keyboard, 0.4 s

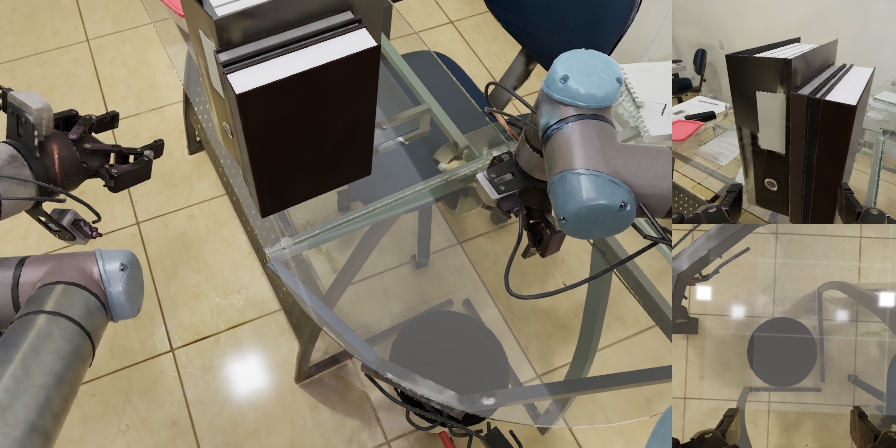R 257 762 450, 0 100 -1, -41 1 91, 87. L -261 596 498, 50 47 73, 82 2 -58, 77. Camera 871, -1 86 52, 100 1 0

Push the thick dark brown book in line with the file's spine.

L> z11
